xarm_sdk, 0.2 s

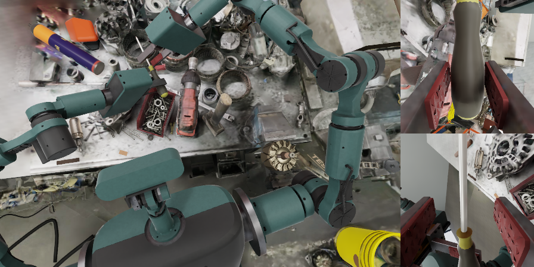R 711 -79 317, -10 81 -58, 8 -57 -82, 44. L 636 -81 311, 20 -80 -56, 0 -57 82, 24. Base. Head 0 50. Camera 362 -73 932, 18 -11 -98, -32 -95 5
right.set_servo_cartesian([710.6, -78.9, 317.2, -125.1, -0.4, 7.3])
right.set_gripper_position(438)
left.set_servo_cartesian([636.1, -81.2, 311.1, 124.5, -6.4, 9.5])
left.set_gripper_position(242)
base.move(0.0, 0.0, 0.0)
head.move(0.0, 50.5)

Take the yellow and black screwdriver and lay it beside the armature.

right.set_servo_cartesian([710.0, -84.0, 321.2, -124.9, -0.2, 7.7])
right.set_gripper_position(440)
left.set_servo_cartesian([636.0, -81.1, 311.0, 124.4, -6.4, 9.5])
left.set_gripper_position(0)
